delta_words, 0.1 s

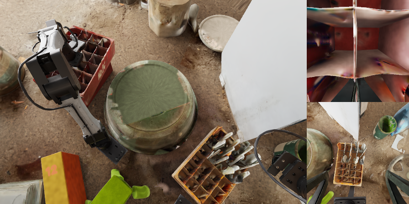R 378 503 4, 32 87 38, 79 -2 -62, 98. L -388 739 502, -8 99 14, 95 12 -30, 2. Camera 1055, 0 93 37, 100 0 0

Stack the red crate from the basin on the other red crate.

R right 0 L left 27 down 9 away 18 tipaway 2 cw 6 tipright 5 close 2
